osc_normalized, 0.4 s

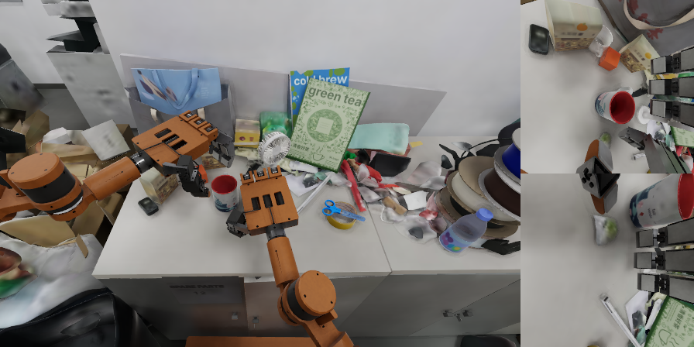R 495 24 56, 0 5 -100, -78 63 3, 61, tips -132 -48 136, -162 -118 132, -138 -146 130, -117 -173 115. L 533 146 171, -11 3 -99, 99 11 -10, 92, tips -133 47 138, -184 152 124, -159 181 123, -132 205 111. Base. Head 0 46. Camera 85 1 664, 69 0 -72, 1 -100 1

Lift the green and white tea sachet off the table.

[0.018, -0.010, -0.026, -0.020, -0.004, -0.034, -0.06, 0.000, 0.000, 0.000, 0.000, 0.000, 0.000, 0.000, 0.000, 0.000, 0.000, 0.000, 0.000, 0.000, 0.000, 0.000, 0.000, 0.000, 0.000, -0.52, 0.000, 0.000, 0.000, 0.000, 0.000, 0.000, 0.000, 0.000, 0.000, 0.000, 0.000, 0.000, 0.000, 0.000, 0.000, 0.000, 0.000]
